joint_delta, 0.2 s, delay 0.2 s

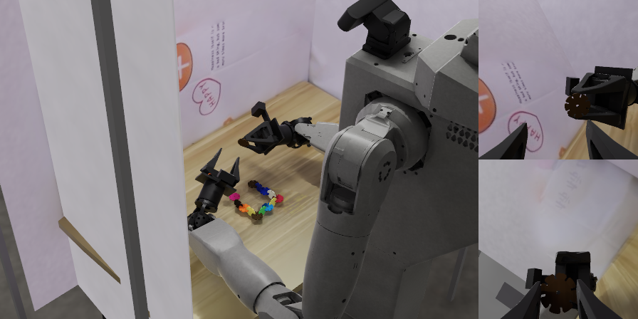R joints 3 -15 13 98 -63 -44 49, 489 -13 195, 25 92 29, 54 11 -84, 31. L joints -5 22 -14 -96 21 -43 52, 480 69 194, 26 -88 40, -76 -44 -48, 50. Camera -574 1246 1542, 50 -57 -65, -76 -65 0

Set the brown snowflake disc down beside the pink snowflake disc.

R490495533487425525510496 L536483493534534463586502
